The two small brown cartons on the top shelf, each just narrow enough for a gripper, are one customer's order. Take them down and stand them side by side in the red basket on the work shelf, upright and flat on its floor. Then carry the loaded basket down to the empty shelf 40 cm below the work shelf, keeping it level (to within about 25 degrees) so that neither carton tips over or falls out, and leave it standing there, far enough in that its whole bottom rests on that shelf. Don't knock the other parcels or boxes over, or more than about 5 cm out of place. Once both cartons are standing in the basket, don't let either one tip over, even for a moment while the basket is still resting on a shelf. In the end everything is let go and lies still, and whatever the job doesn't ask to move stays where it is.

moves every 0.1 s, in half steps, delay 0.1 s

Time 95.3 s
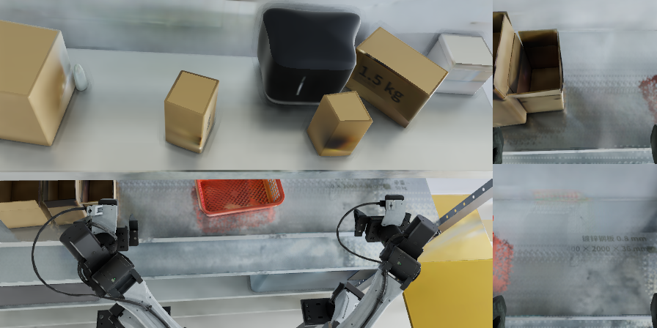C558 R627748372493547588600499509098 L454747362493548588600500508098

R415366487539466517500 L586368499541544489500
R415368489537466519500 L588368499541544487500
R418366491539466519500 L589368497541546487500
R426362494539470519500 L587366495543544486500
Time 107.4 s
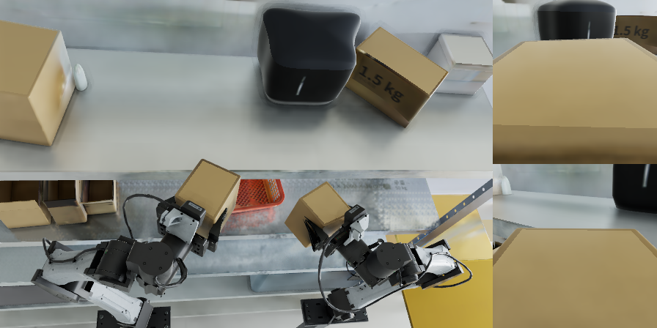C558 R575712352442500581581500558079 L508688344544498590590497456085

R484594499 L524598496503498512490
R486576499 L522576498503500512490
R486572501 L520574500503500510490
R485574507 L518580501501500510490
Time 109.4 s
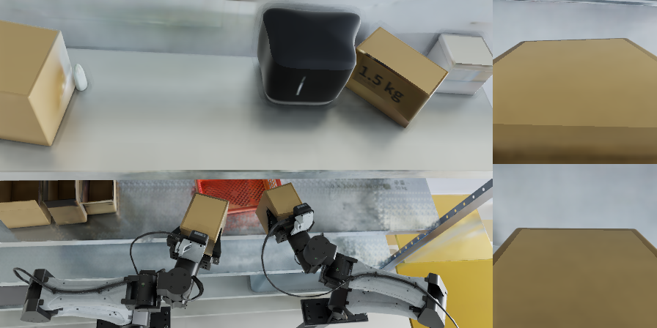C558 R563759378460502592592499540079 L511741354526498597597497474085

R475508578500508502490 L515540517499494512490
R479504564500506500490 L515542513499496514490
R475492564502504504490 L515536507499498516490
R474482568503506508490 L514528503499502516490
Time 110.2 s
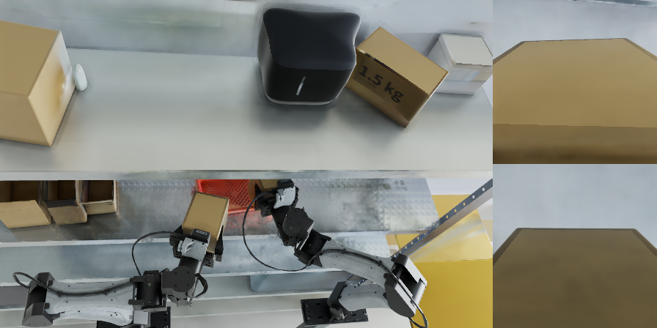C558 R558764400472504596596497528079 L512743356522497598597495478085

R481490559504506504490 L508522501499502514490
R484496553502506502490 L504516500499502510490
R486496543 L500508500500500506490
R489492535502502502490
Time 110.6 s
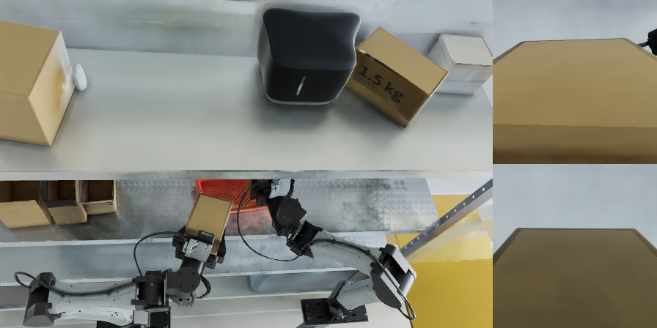C558 R556764408476503597597498524079 L513746356524499597597501476085

R489494531502502502490
R490496527 L496496500
R488498527500502500490 L496496500
R490498527 L498496500
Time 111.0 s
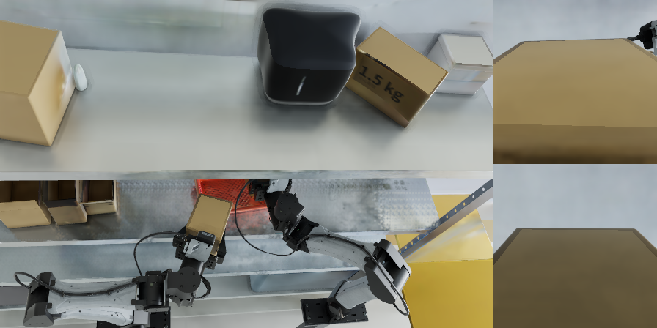C558 R555764411478502598598499522079 L514747356524499597597502476085

R490500527500502500490 L498496500
R492500523
R495502518 L498496500
R495500514
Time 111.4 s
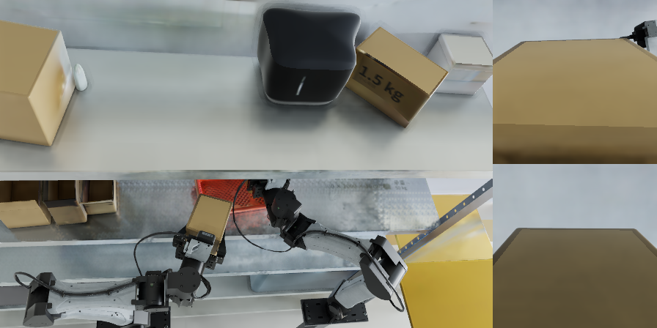C558 R554764414479501598598499521079 L514747356524499597597502476085

R495498512
R495498512
R495500512
R495502508
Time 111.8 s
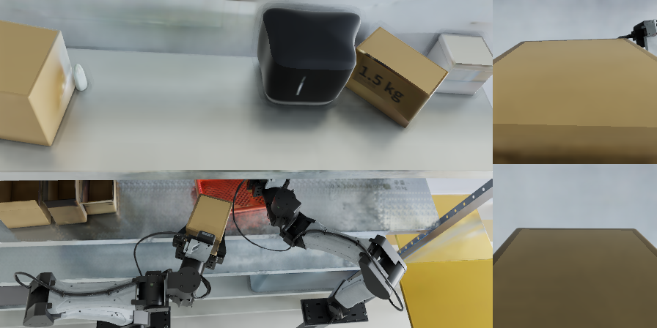C558 R554764414479501598598500521079 L514747356524499597597502476085

R496504504
R496504502
hold
hold
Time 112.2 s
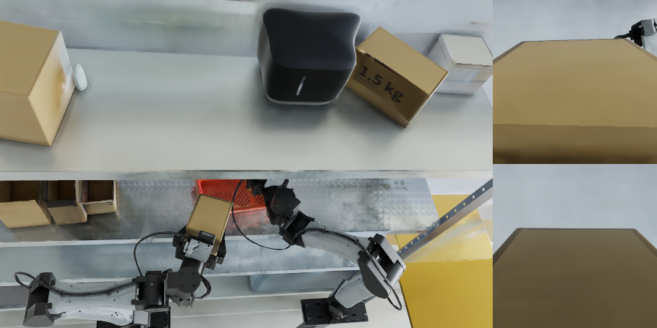C558 R554764415479501598598500521079 L514747356524499597597502476085

R500504500
R502504500
R502504500
R502504500
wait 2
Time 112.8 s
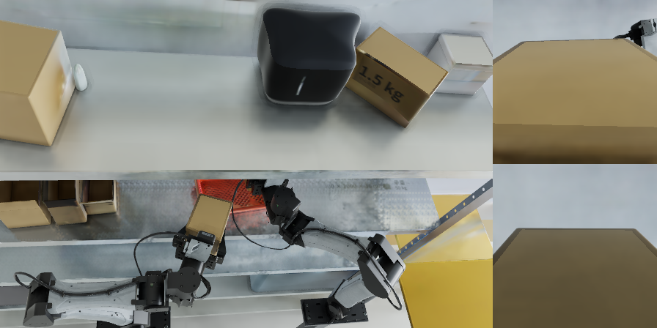C558 R554764415479501598598499521079 L514747356524499597597502476085

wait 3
R500508500
R500516502
R501536506
R501556508
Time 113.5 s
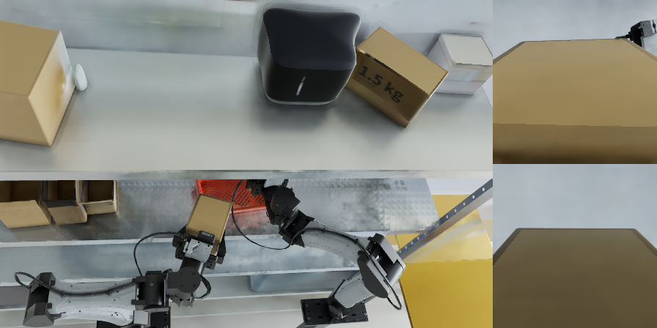C558 R554765416479502598598499521079 L513747356524499597597502476085

R503576506
R504584502
R504572500
R502556498505500506490
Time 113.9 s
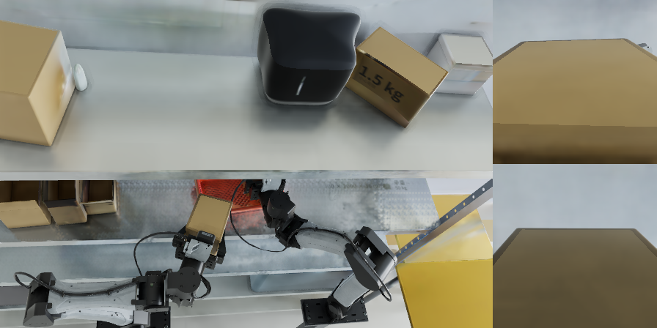C558 R554777417479505598598497521079 L513747356524499597597502476085

R504532496507500509490
R504520494507500509490
R504510494507500507490
R504508494505500506490
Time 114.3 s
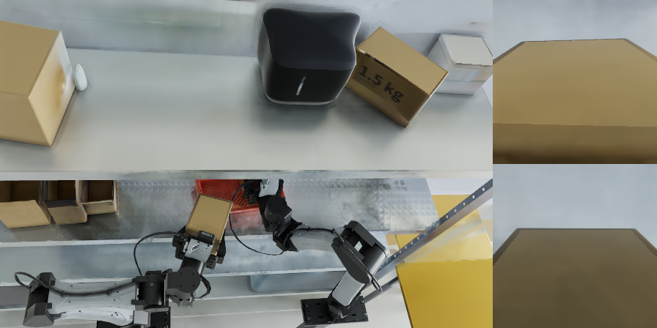C558 R554784417479504598598497521079 L513747356524499597597502476085

R504508494
R507510493
R507512493502500502521
R507514493500500502521
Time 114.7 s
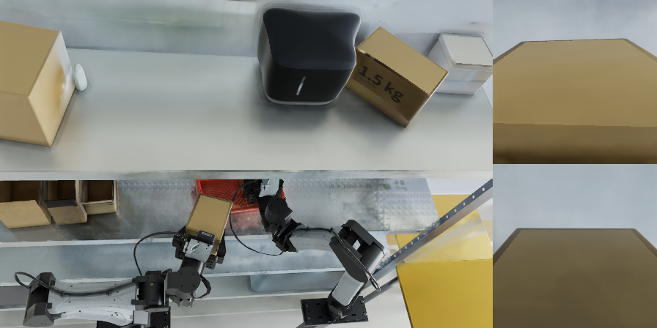C558 R554784418479502598598499521080 L513747356524499597597502476085

R504516494500500500518
R504524494
R507520491494500496500
R507516489493500493500
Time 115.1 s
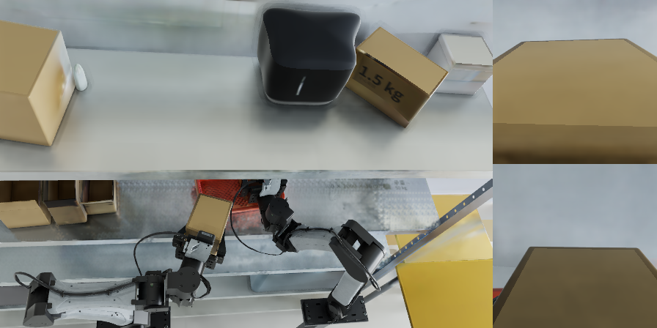C558 R554781418479498598598501521098 L513747356524499597597502476085

R508492481493500493500
R510468473493500493500
R513446461495502494500
R512440451495502494500
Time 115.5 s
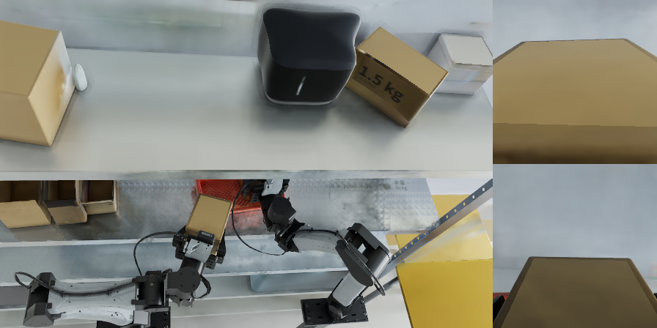C558 R555776416479498598598502521098 L513747356524499597597502476085

R507470458491502491500
R516490451487502487500 L502500502
R525502444485504483500
R528502434487504483500 L504502502
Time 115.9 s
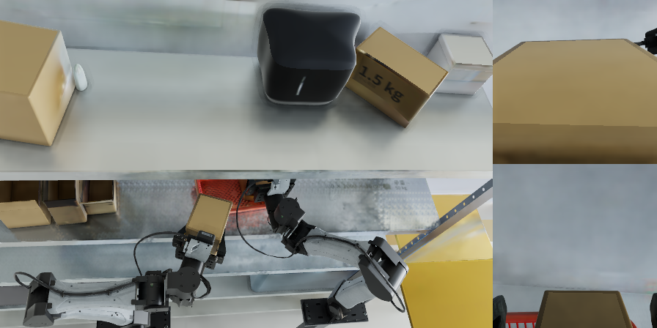C558 R556764409478496597597503522098 L513746356524499597597502476085

R546508430486504479500 L513506513500494500490
R562528433482506470500 L524514522500488500490
R571546438479508462500 L532520531500484502490
R575554440477508458500 L537522543500480500490
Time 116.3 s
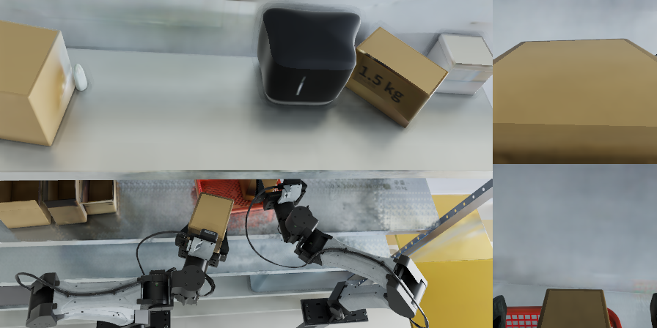C558 R562756399478496597597503522098 L516748358520500598598502480085

R577564444476506454500 L534518555500476496490
R581572446474506450500 L531514563501472492490
R561574461478506456500 L520502548503480488490
R559574461478504454500 L513498555503482488490
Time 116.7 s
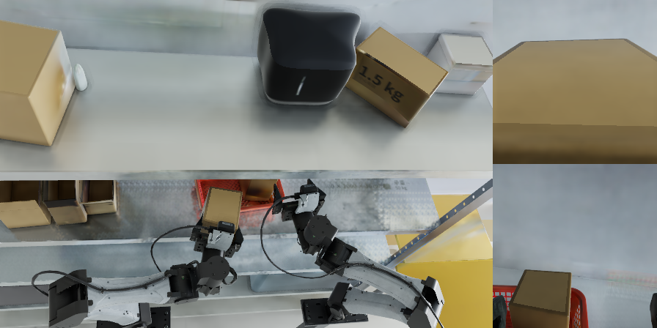C558 R574753390480502598598494520098 L523754367508501600599508492085

R559576461476504454500 L505498567503480488490
R570570454476504452500 L507502585503478492490
R555560462481504462500 L511504559502488494490
R542556473483504464500 L511506559502492496490
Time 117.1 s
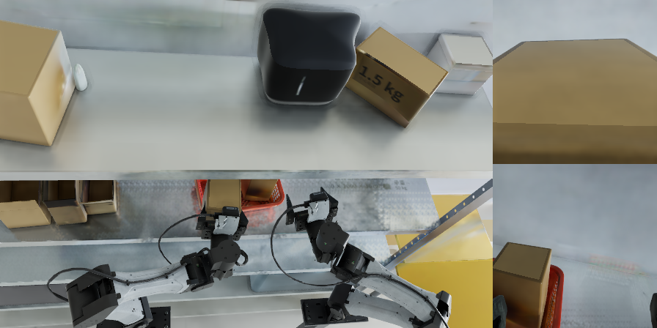C558 R583755384481510598597483520098 L523755378494500600600505506085

R534548479486504471500 L511502565502492494490
R532546481486504471500 L511502585502486496490
R528532482490504479500 L508504567500490498490
R519528490491504483500 L511506557500494498490
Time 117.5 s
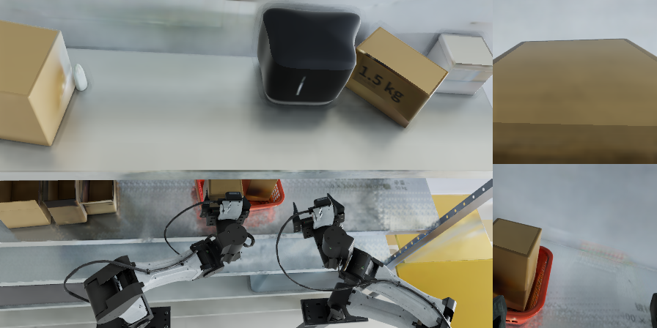C558 R588758381483516597595476521098 L524756390485500599599503515085

R513524493493504485500 L510504549502496498490
R508526495493502487500 L510504553502494498490
R508524497495502488500 L506508549500494498490
R506520497495502490500 L507506539500496500490
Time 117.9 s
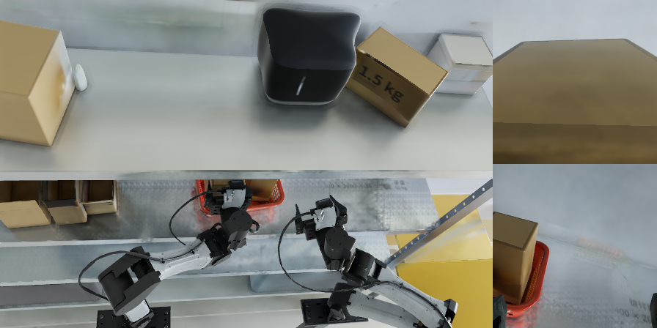C558 R589759380484517597594473520098 L525757398480500598598503520085

R506518497497502492500 L505502531
R504514498497502494500 L506502525500498500490
R504510498 L504504522
R502506500 L504504522500498500490
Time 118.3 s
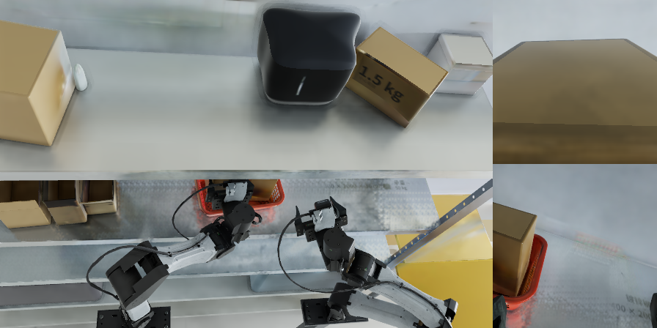C558 R590760380485519597593470520098 L525757402477500597597503523085

R500504500 L502506522
L502506524500498500490
L502506518
L503504512
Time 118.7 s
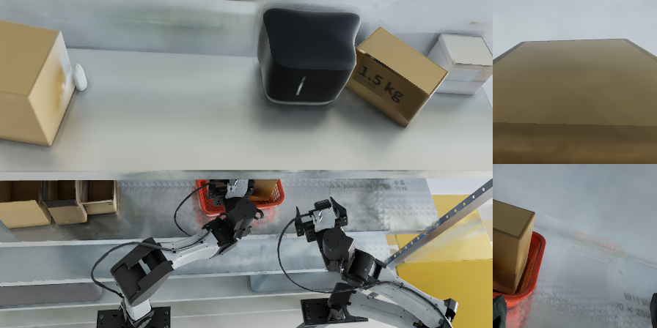C558 R590761380486520597593469520098 L526758405475500597597503525085

L503504508
L503502506
L503502506
L502502504
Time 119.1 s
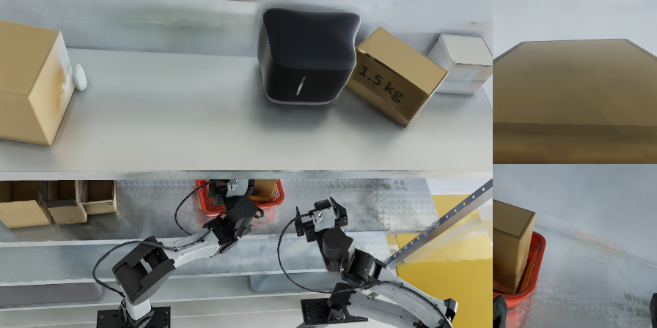C558 R590761380486520597593469520098 L526758406475500597597503525085

hold
hold
hold
hold
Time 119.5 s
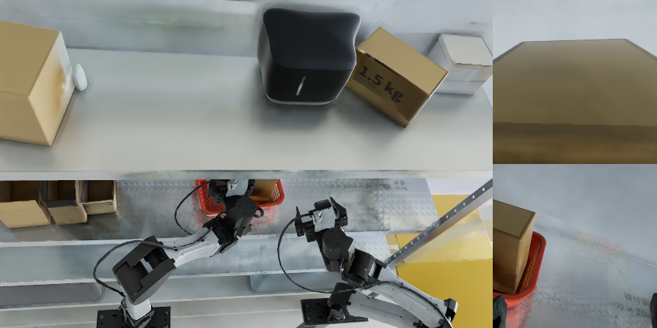C558 R590761380486520597593469520098 L526758407475500597597502525085

R498504500498498498460 L498510500
R498506500499496494460 L498518502
R498512500493490485461 L498540502
R496518498490484477482 L496562502
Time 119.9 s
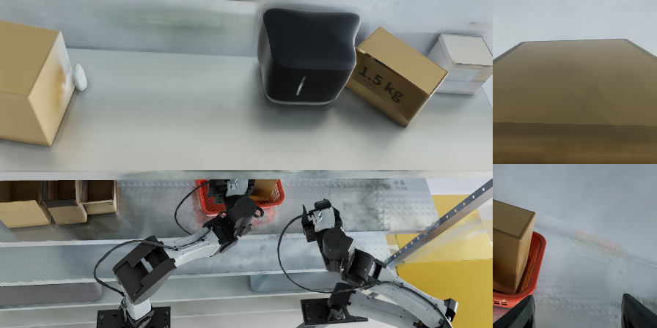C558 R590761380485520597593469521055 L526758407475500597597501525085

R494524496487478469490 L494584500
R492522495485474465500 L494594498
R491518493485472463500 L494586498
R491512491485470465500 L494572496
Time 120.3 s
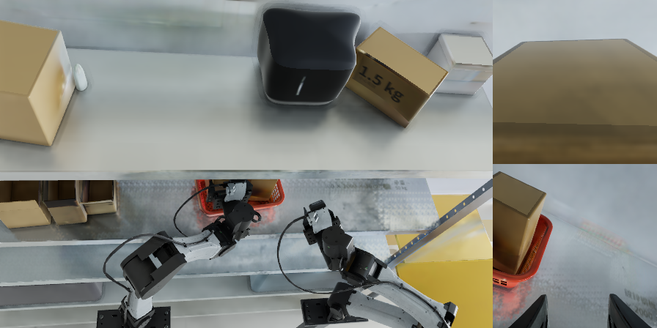C558 R590765380482529594586459529041 L526769408475501597597503525085

R489514491485468465500 L494550496
R491514491485468463500 L493538493
R489516489485468463500 L493526493
R487516489483468462500 L493524493
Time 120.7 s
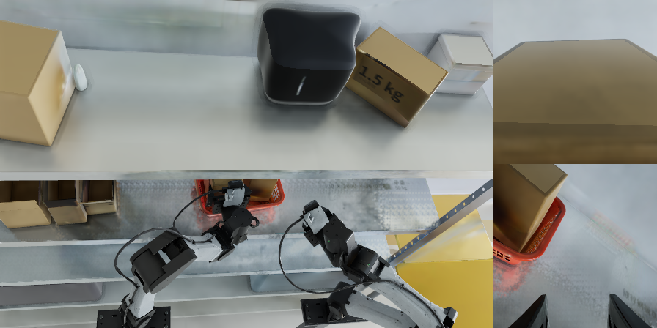C558 R589768380477539589574448542041 L526777408476500597597502524085

R489516489483468464500 L493522493
R491514489485468465500 L493522493
R493514489485468465500 L491522493498498504514
R493514487485468465500 L491522493498498506514
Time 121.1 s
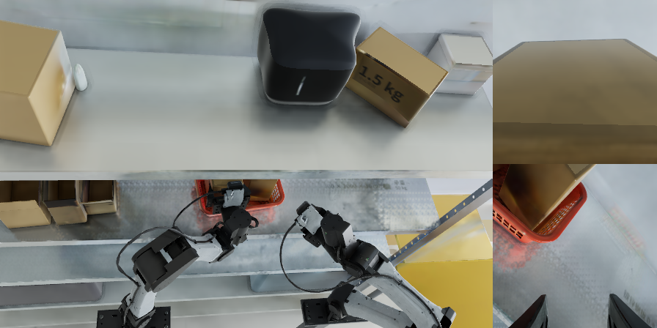C558 R588772379474551582558440555041 L526777408476499597597500524085

R493514487485468467500 L491524493496498506513
R493514487485470467500 L491532493491498511500
R495514488485470467500 L493532491489498515500
R495512488485470467500 L493520487489498515500
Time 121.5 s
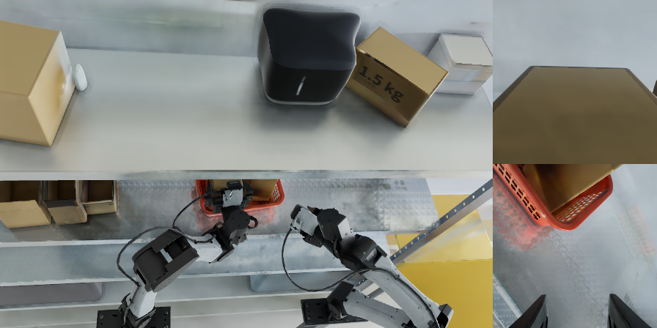C558 R587775379474561575540437566041 L526775407476497597597495524097

R497512488485470467500 L498488482491498511500
R499514488485470467500 L500464476491500511500
R499514488485470467500 L499438464493498509500
R499512488485470467500 L504420452496498506500
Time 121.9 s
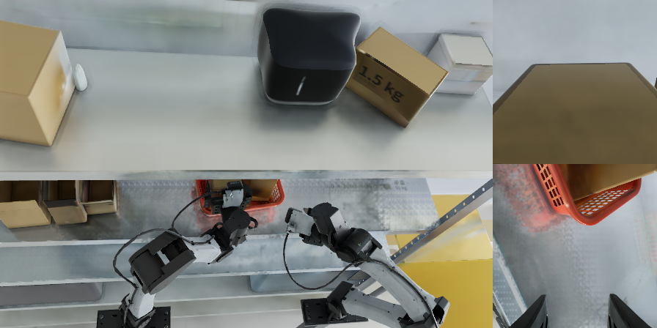C558 R586778379477571567521436574041 L526774406477499597597500523097

R501506488488476475500 L503436460498496504500
R501504488490478479500 L504448450496498506500
R503506488488480479500 L503464440491498509500
R501502490490480481500 L505466436491500511500
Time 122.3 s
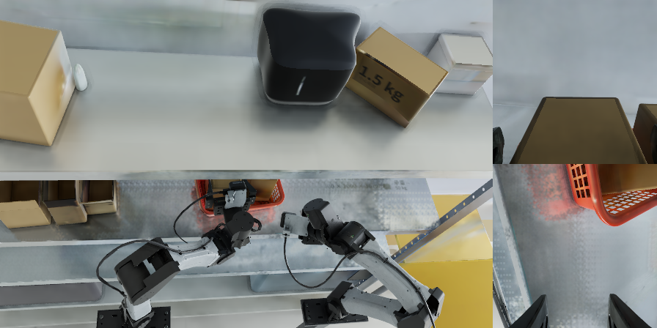C558 R586782378482578560504440580041 L527763400477498597597498523097

R497504492488480477500 L484458432489504507500
R495510490486478475500 L461460435485508507500
R495504492488482479500 L460472449485508507500
R476504496491484485500 L448486452483514509500
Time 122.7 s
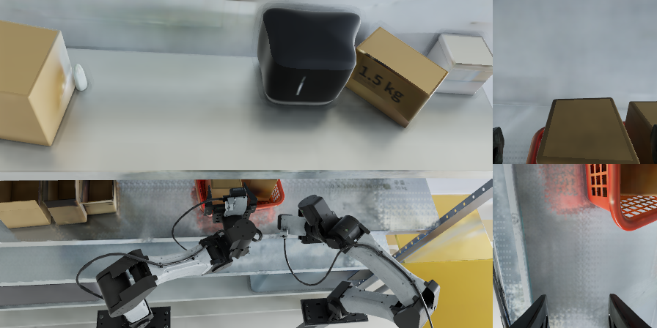C558 R585784379487583554492445583041 L525754390480501598598498520097

R460504501493486487500 L445504457479520512500
R449504506495488490500 L439512457475526516500
R439502513497494494500 L435510457473528514500
R430498520 L435514458473530516500
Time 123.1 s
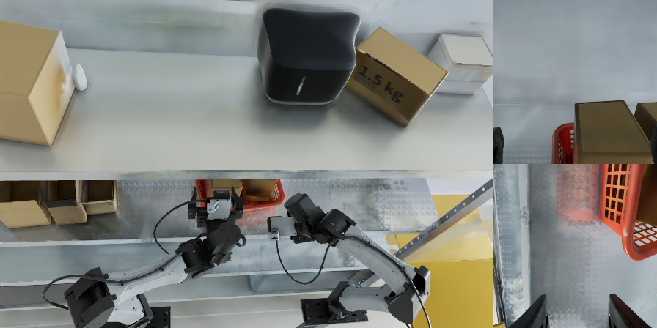C558 R578786379489586549482449584041 L515748383488505599599497512097

R419494527 L435522458470532518500
R436492523 L455530466472526518500
R436494525 L457528464473528516500
R432494524 L457522462471528516500
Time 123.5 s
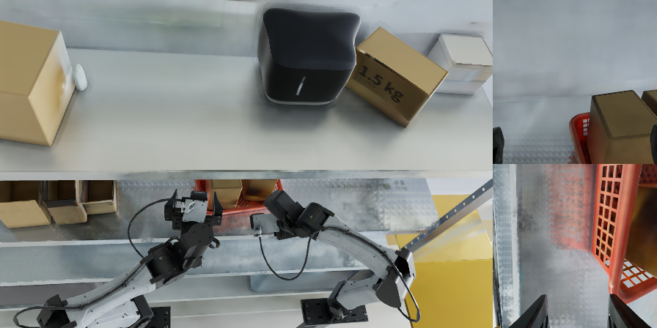C558 R567788382490587548480450585041 L504745378499513599600499501097

R421494528 L447510457473530512500
R434496523 L455502460477526508500
R448496520 L467506461479526508500
R458494517 L481514468479524510500
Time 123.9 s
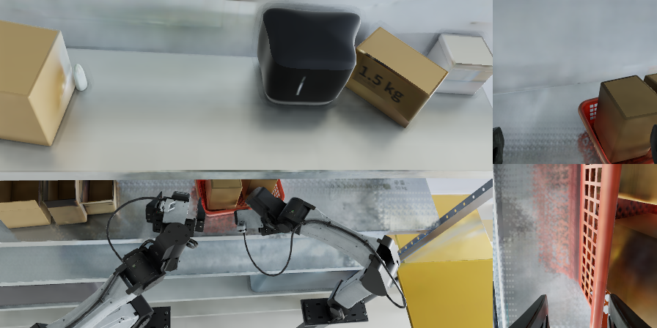C558 R555790385489587549481450584041 L494743374508520598600499492097

R458494517 L484522473479524512500
R463496515 L486516473483520509500
R471496512 L488508471487520507500
R477494510 L494506473490518505500
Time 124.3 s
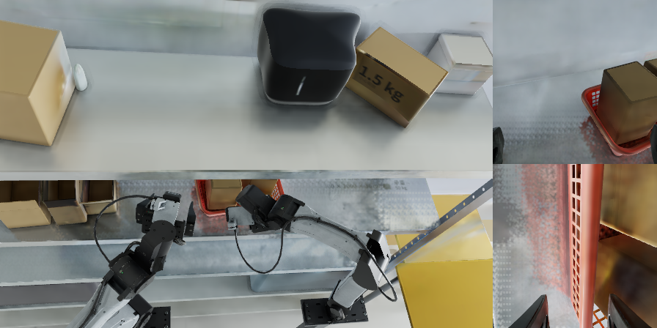C558 R549790387489586549482449584041 L490744372513527595599501486097

R483494509 L496506478492514505500
R481494508 L498504480492514503500
R481496508 L496502480492512503500
R479496508 L490498479494510501500
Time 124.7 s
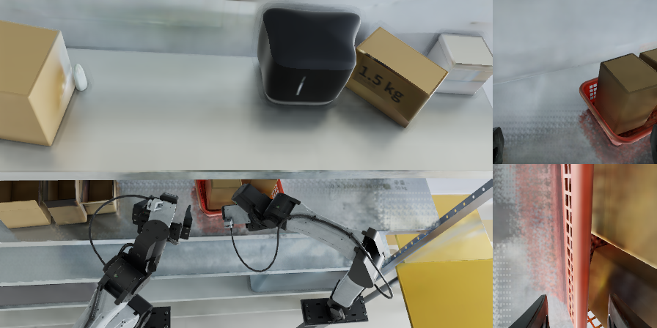C558 R547790388489586550482449584041 L489744370517530594598502481097

R483496507 L494498479494510501500
R490496505 L498500482494510501500
R494494503 L503502484496510502500
R496494504 L503504486496508502500
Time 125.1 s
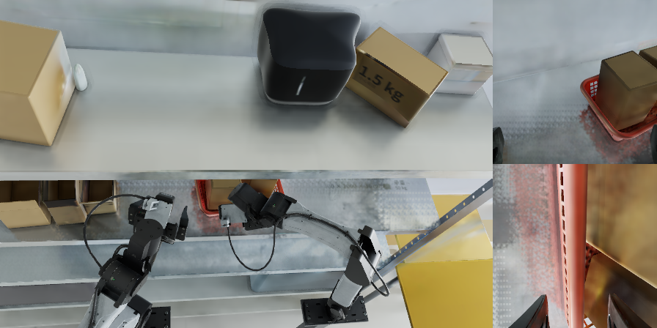C558 R545791389489586550482449584041 L487743370519531593598502480097

R496494504 L503504488496506502500
R496494502 L501502488
R498496502 L499500490
L499498494
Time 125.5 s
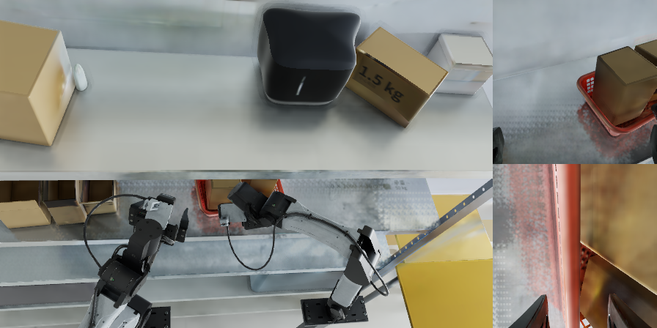C558 R544790390488586550482449584041 L488744369521533592597502477097

hold
R504502496
R502502498
hold
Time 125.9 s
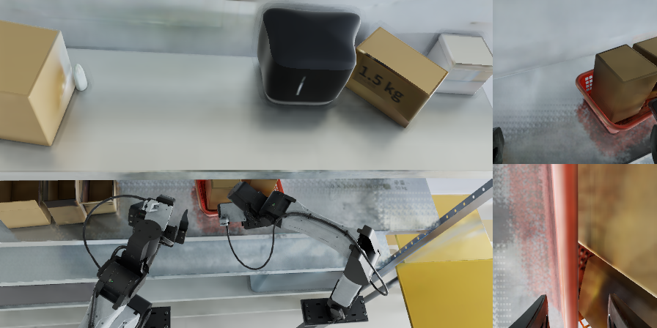C558 R544790390489586550482449584041 L488744368522533592597502476097

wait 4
R502506500
R502512502
R501528510498498498495
R501546516494498498495
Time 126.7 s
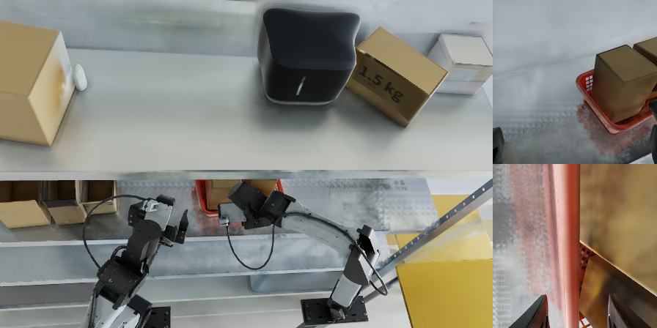C558 R544790390489586550482449584040 L488744368522533592597502476097

R500562522490498497495
R498570526488498497500
R496560522488498499500
R493546515490496501500
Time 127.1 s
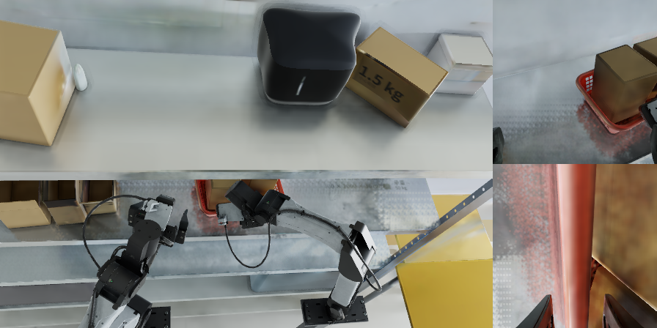C558 R544797393492588547482452586035 L488744368522533592597502476097

R495530508494496501490
R498520504496496504490
R500516502496496502488
R502516500496496502493
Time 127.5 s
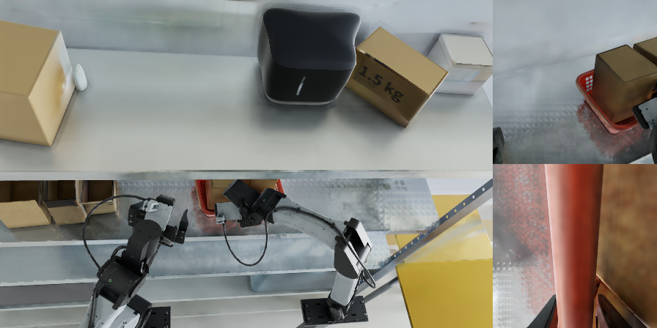C558 R543801394491589545482454587024 L488744368522533592597502476097

R502516500496498500488
R502516500496498500491
R504516500496498500485
R504516500496498500489
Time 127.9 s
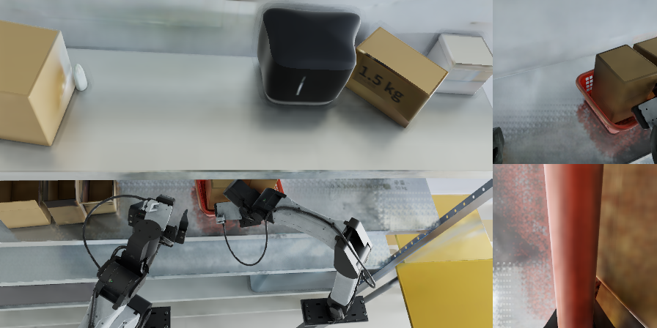C558 R543801394491589545481454587011 L488744368522533592597502476097

R502516500498498500490
R504516502498498500491
R504506500498498500491
R504496498
R507478493
R507458485
R510450477
R508442473
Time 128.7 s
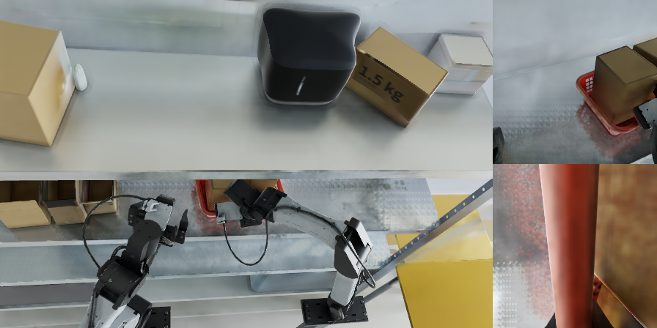C558 R543801393491590542481457588011 L488744368522533592597502476097

R510446481
R507450487506500500491
R507452491508498503491
R504450494508498503491
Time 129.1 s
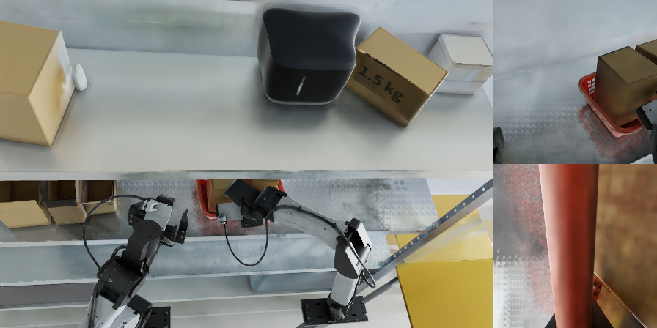C558 R544800392492591540481459589011 L488744368522533592597502476097

R506452495508498503491
R506452495508498503491
R504454496510498503491
R500458504510500505491
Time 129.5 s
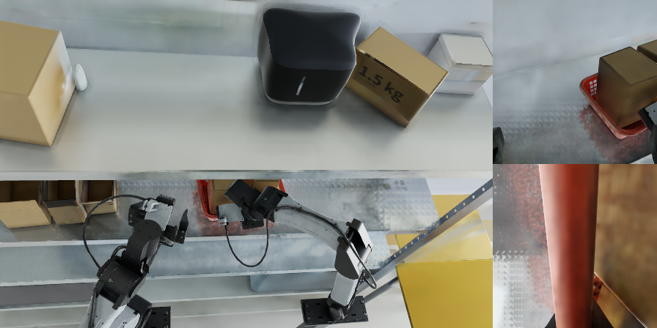C558 R545799390494592539480461590011 L488744368522533592597502476097

R491464513511500509491
R484470521513502511491
R482472525515504513491
R482474525515504513491
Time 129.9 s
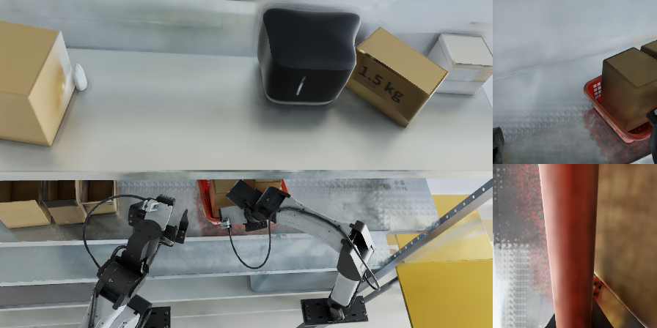C558 R547797388495593537477463590011 L488744368522533592597502476097

R482478525513504513491
R484484521511504511491
R489490515507504507491
R495498510
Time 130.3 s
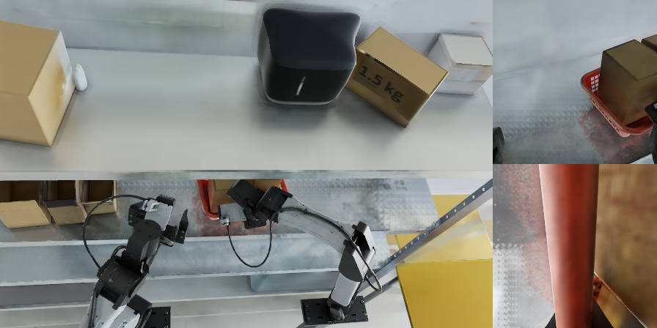C558 R545794390491590542479457588011 L488744368522533592597502476097

R500500504
hold
hold
R500504498
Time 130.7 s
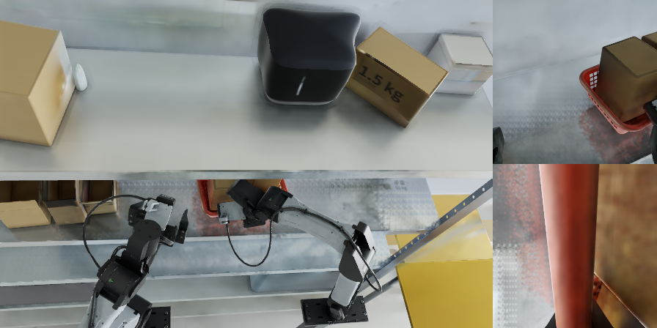C558 R544793390491590543481456587011 L488744368522533592597502476097

hold
R501504488
R502504478
R502504448498502498491
